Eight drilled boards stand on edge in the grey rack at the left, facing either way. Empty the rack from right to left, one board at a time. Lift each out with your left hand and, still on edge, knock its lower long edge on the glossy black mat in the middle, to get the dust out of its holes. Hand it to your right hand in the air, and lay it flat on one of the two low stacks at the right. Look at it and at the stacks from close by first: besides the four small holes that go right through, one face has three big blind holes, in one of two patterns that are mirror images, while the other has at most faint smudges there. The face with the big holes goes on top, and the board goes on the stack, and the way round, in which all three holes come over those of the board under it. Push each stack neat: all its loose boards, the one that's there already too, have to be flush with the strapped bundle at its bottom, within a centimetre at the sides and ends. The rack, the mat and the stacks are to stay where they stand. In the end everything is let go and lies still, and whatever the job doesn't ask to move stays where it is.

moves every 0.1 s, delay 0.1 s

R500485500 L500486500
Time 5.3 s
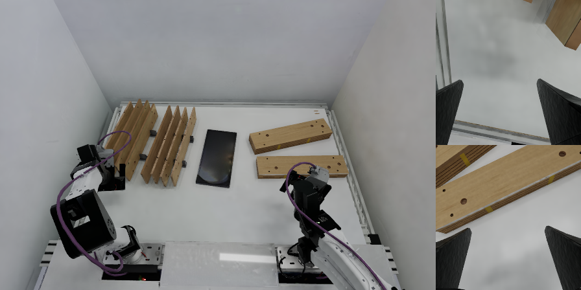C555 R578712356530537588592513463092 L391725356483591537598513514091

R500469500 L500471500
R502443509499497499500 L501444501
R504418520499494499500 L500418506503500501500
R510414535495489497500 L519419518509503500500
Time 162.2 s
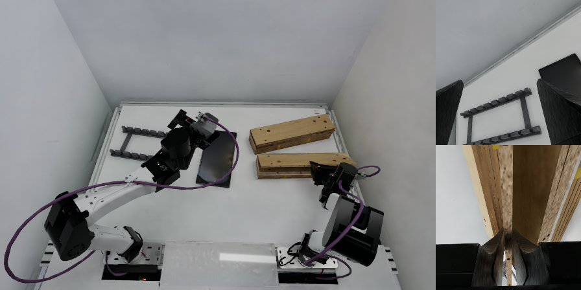C555 R596716380513547588501588453008 L480659389526505597581553476091

R500509496497502501540
R501509496497502501540
R501508497497502501512
R501507497497502501508
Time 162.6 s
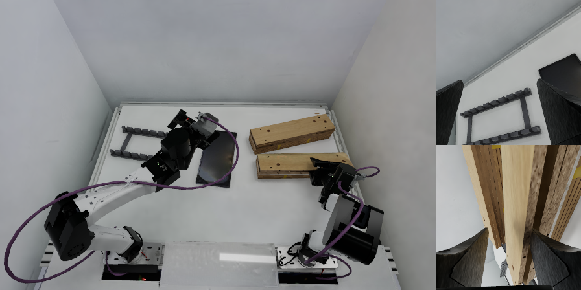C555 R596716379512546588501588453050 L480659389526505597581553476091

R500505498497502501500
R500504498
R500503499
R500502499
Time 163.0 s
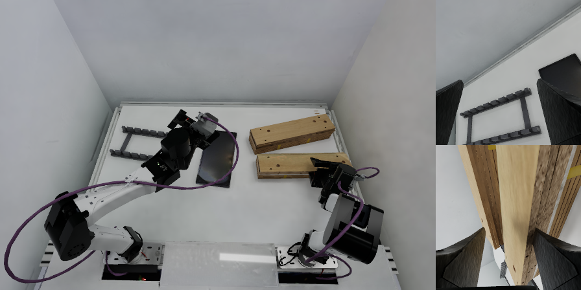C555 R596717379513548587500588452056 L480659389526505597581553476091

R500500485499501500536
R500497470499501499536
R497502468494493488527
R495513471486485479500
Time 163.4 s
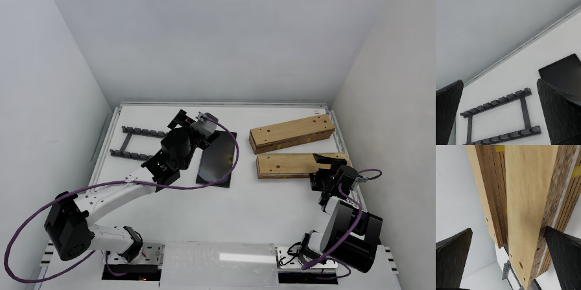C555 R597715374518546587500589454092 L480659389526505597581553476091

R491512485482473469500
R490512489479466463500
R489505492481461458500
R489504492482458457500
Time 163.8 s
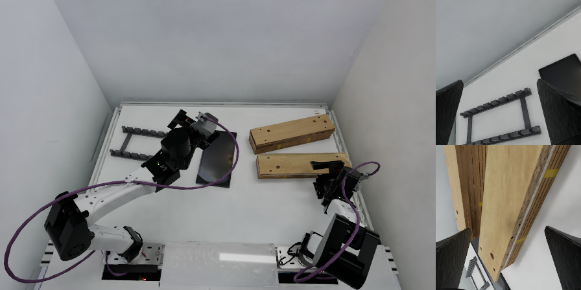C555 R597717371514555582530577444092 L480659389526505597581553476091

R487507489482455457500
R490507488482455457500
R492507489484454457500
R493507489484453458500
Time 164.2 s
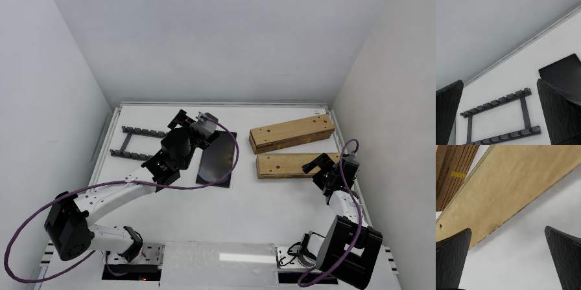C555 R593718369505563577575549455092 L480659389526505597581553476091

R495507489485455461500
R496505490487458464500
R498512496490467473500
R499521501493476480500
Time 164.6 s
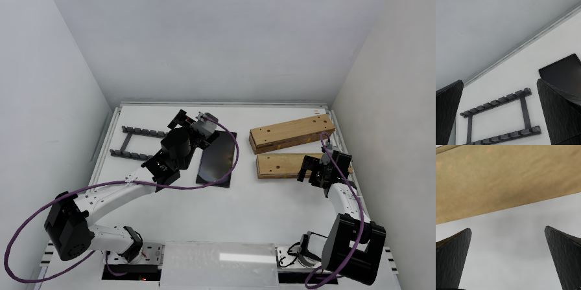C555 R591720367499572569598515486092 L480659389526505597581553476091

R501520514496485488500
R501513525499491493500
R500503530502494495500
R500494533504496496500
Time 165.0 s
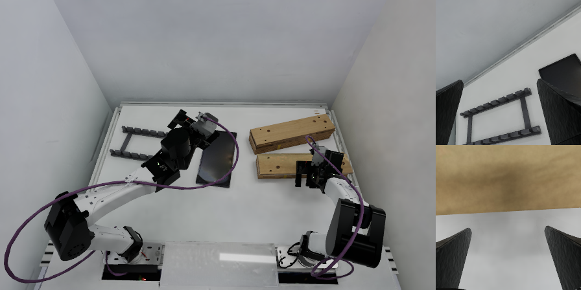C555 R590729367497579561600504499092 L480659389526505597581553476091

R501486532506496497500
R501486528506497498500
R501490519504497499500
R500491515504498499500
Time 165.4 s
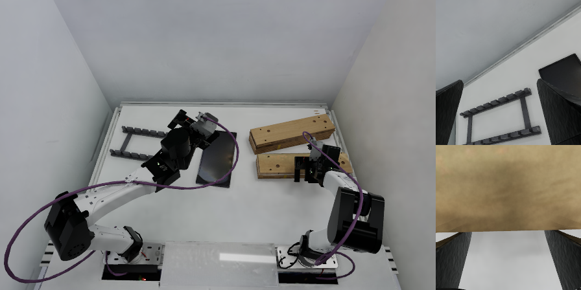C555 R591729373498578562600503500092 L480659389526505597581553476091

R499490514504497499500
R499490513504498499500
R499490513504498499500
R499490513504497499500
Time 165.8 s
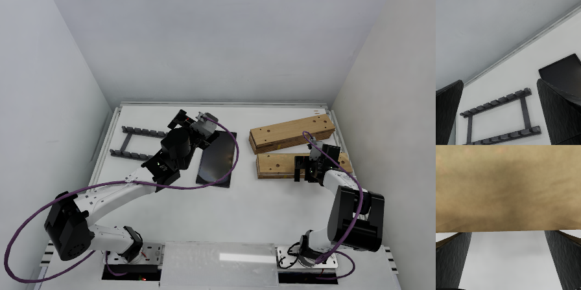C555 R591729373498578562600502500092 L480659389526505597581553476091

R500474500504498499500
R500460484503498499500
R498434482504499499500
R496413485505500500500
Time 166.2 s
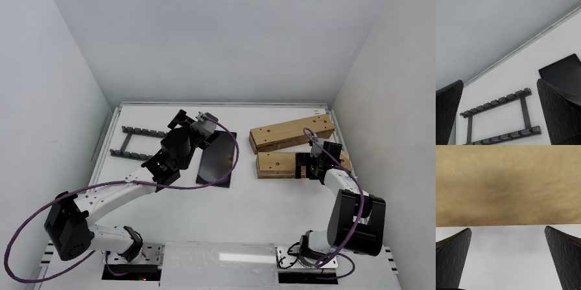C555 R591721375499575566600500501092 L480659389526505597581553476091

R492408495507503501500
R487415498508505502500
R483428496508508504500
R482431498509509505500
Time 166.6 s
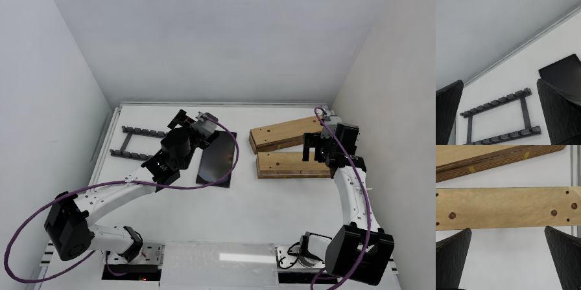C555 R590688379501562579600497501092 L480659389526504597581553476091

R489443498508510504500
R495455499506510503500
R499480495501508503500
R502497492497506503500
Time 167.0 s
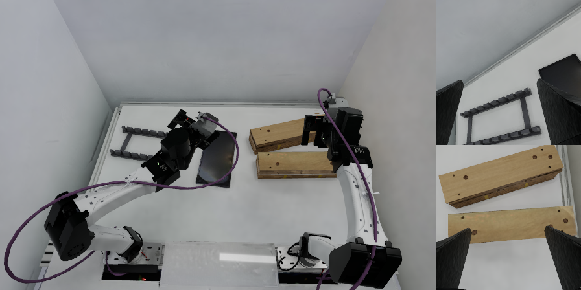C555 R585667382505551586600499495092 L480659389526504597581553476091

R502507491496504502500
R502509492496503502500
R502507493497503501500
R501507493497502501500
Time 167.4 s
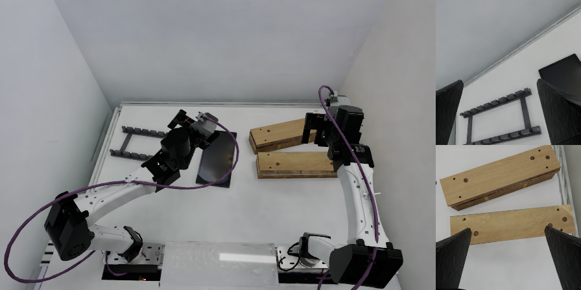C555 R585666382506551586600500493092 L480659389526504597581553476091

R501507494497502501500
R500505495
R500504496
R500503498
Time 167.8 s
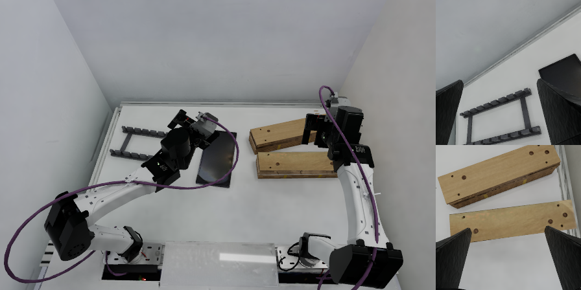C555 R586667380508553585600500491092 L480659389526504597581553476091

R500502499
R500503500
R500504500
R500504500
R500503500
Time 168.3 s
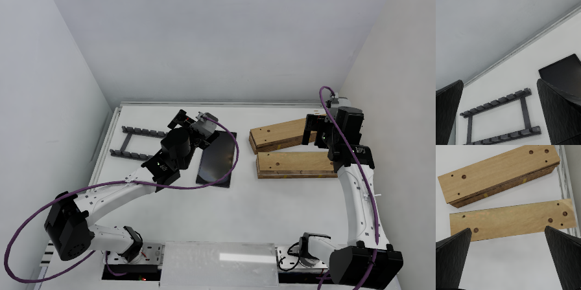C555 R586667380508553585600500491092 L480659389526504597581553476091

hold
hold
hold
hold
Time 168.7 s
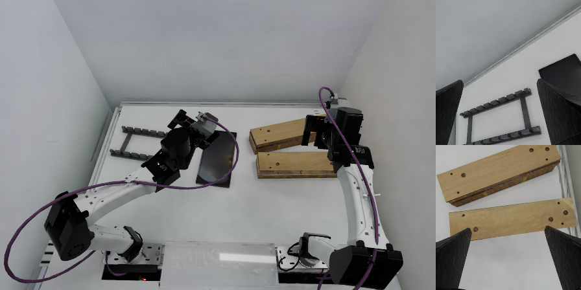C555 R586668380508553584600500491092 L480659389526504597581553476091

hold
hold
hold
hold
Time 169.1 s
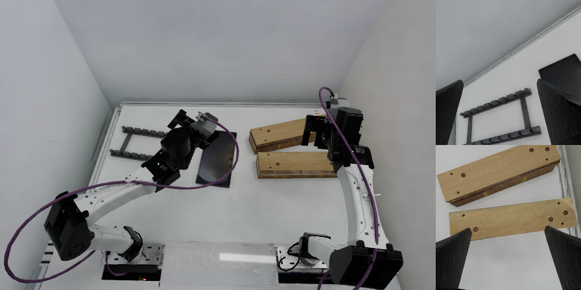C555 R586668380508553584600500491092 L480659389526504597581553476091

hold
hold
hold
hold
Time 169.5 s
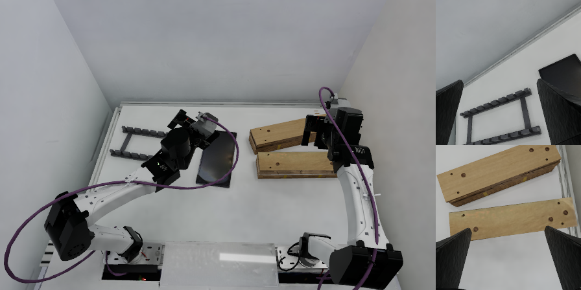C555 R586668380508553584600500491092 L480659389526504597581553476091

hold
hold
hold
hold
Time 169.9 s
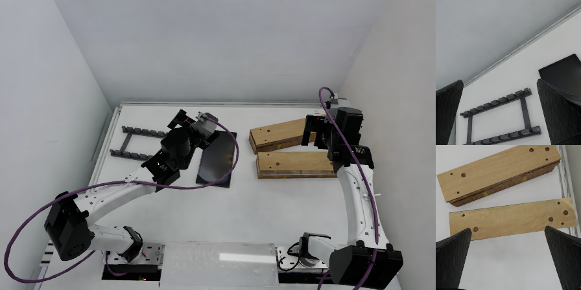C555 R586668380508553584600500491092 L480659389526504597581553476091

done
